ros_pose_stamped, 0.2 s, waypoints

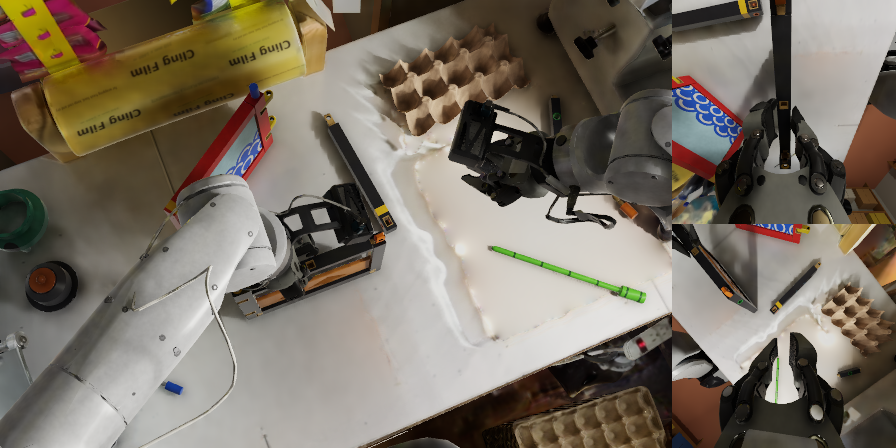R 451 -289 195, 41 49 -77, 76 -64 0, 15. L 432 -44 147, 1 -27 -96, -100 4 -2, 17. Camera 200 2 1063, 28 -12 -95, -39 -92 0
right_pose: {position: {x: 0.4510, y: -0.2888, z: 0.1950}, orientation: {x: -0.852, y: -0.397, z: -0.309, w: 0.144}}
right_gripper: {position: 0.0152}
left_pose: {position: {x: 0.4319, y: -0.0445, z: 0.1468}, orientation: {x: 0.684, y: -0.717, z: 0.102, w: 0.093}}
left_gripper: {position: 0.0174}

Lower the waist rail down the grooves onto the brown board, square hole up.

right_pose: {position: {x: 0.4514, y: -0.2890, z: 0.1951}, orientation: {x: -0.852, y: -0.397, z: -0.311, w: 0.143}}
right_gripper: {position: 0.0155}
left_pose: {position: {x: 0.4323, y: -0.0447, z: 0.1414}, orientation: {x: 0.683, y: -0.717, z: 0.103, w: 0.092}}
left_gripper: {position: 0.0040}
